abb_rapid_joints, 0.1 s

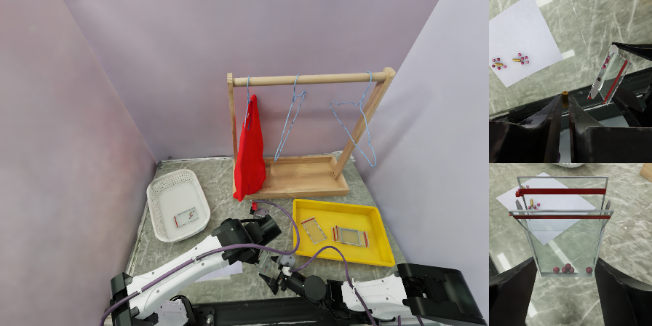R joints 78 79 12 54 25 5, 135 10 109, 60 78 -19, 79 -61 1, 66. L joints -62 83 82 -73 -17 -38, 154 74 210, 38 -10 -92, -35 -94 -5, 6. Camera -53 73 893, 66 -1 -75, -5 -100 -3
T_ROB_R: MoveAbsJ [78.2,78.5,11.8,54.5,25.4,5.2], vmax, fine, tool0;
T_ROB_R: g_MoveTo 65.9;
T_ROB_L: MoveAbsJ [-62.0,83.4,82.3,-73.0,-16.9,-38.4], vmax, fine, tool0;
T_ROB_L: g_MoveTo 6.1;

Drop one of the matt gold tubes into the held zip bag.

T_ROB_R: g_MoveTo 53.9;
T_ROB_L: MoveAbsJ [-63.9,84.7,84.3,-67.9,-14.1,-30.7], vmax, fine, tool0;
T_ROB_L: g_MoveTo 0.0;
